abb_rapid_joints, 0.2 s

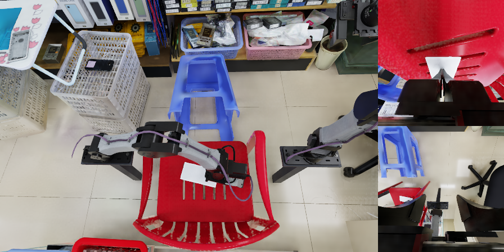R joints -10 85 111 -88 -6 -9, 273 -438 758, 48 1 -88, 0 -100 -1, 87. L joints -97 149 100 -39 0 6, -49 -18 309, 0 -2 -100, -97 23 0, 0. Camera -255 0 1281, 42 8 -90, 3 -100 -7
T_ROB_R: MoveAbsJ [-10.1,84.5,110.5,-87.5,-5.5,-8.8], vmax, fine, tool0;
T_ROB_R: g_MoveTo 87.0;
T_ROB_L: MoveAbsJ [-97.0,149.0,99.6,-39.4,-0.1,6.2], vmax, fine, tool0;
T_ROB_L: g_MoveTo 0.0;

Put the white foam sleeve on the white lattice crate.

T_ROB_L: MoveAbsJ [-97.0,149.4,99.9,-40.1,0.0,6.2], vmax, fine, tool0;
